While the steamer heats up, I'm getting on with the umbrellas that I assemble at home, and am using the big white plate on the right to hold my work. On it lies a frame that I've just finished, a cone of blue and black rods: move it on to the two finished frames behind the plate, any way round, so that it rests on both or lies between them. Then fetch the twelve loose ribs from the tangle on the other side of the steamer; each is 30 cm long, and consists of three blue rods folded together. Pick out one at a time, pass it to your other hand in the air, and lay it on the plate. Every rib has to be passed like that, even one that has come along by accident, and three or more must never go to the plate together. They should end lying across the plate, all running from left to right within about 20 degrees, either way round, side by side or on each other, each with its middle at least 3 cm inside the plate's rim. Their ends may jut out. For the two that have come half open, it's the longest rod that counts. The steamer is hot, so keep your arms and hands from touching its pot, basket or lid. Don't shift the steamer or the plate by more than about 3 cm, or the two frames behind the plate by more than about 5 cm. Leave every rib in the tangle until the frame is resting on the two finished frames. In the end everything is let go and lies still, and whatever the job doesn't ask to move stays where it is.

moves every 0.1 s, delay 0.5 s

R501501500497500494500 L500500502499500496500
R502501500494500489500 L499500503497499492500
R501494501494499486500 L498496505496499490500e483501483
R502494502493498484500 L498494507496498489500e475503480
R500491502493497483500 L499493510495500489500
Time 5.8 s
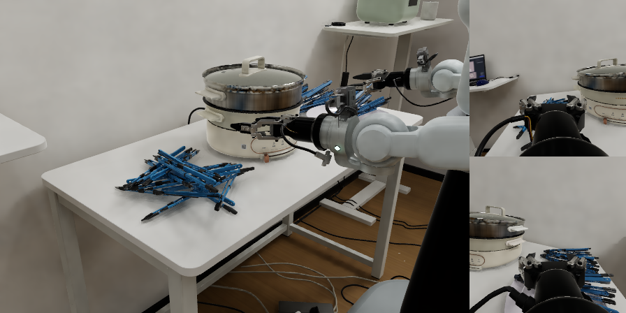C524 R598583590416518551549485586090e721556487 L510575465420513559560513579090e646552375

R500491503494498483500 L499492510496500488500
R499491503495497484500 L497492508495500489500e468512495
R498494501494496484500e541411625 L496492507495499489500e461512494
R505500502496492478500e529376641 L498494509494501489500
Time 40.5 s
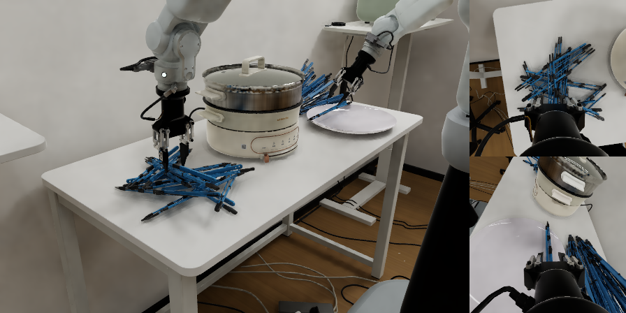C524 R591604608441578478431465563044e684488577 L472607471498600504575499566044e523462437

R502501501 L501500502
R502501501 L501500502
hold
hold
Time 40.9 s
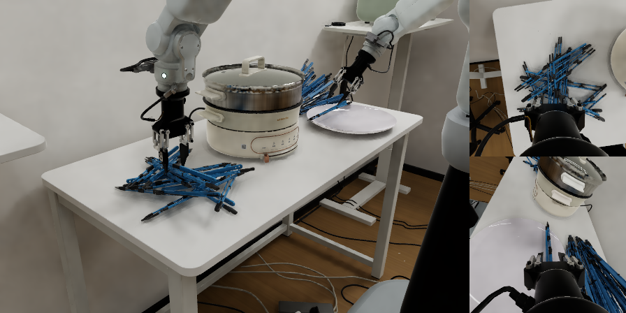C524 R591604608441578478431465563044e685488577 L471607471497600504575499566044e523462437

hold
hold
R500500500500500500507 L500500500500500500460
R500500500500500500507 L500500500500500500460
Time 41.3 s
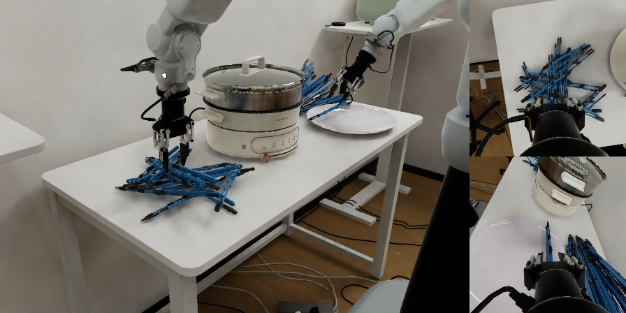C524 R592605609441578478431466564044e685488577 L471607472497600504575499566044e523462437

R500500500500500500505 L500500500500500500466
L500500500500500500474
L500500500500500500474
L500500500500500500474
hold
R497491490 L502482500
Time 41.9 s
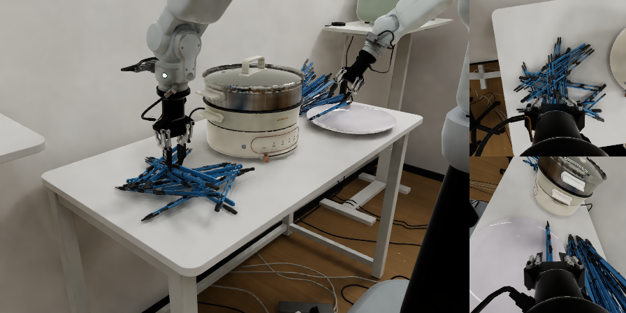C524 R592605609441578478431466564050e685487577 L471607472497600504575499566026e523462437

R494481480500500499500 L504463499500502500490
R489468469499500499500 L514452498501510502490
R487462465499500498500 L525453495501516502490
R486459463 L536463493501518501490
R485459462500499499500 L536469494502518502490e515462474
R487460463 L539474495502519502490e515466473
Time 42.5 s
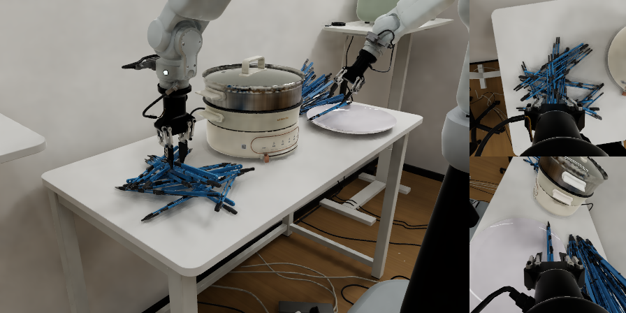C524 R592602605443579479431467564050e688485577 L473601472498600504576499565026e525456436

R485459462500499499500e518495494 L539473498503518502490
R486459463500499498500e516498495 L541473502503518502490
R484458461499499499500 L541472503502519502490
R485460462 L543472507502520502490e519475478
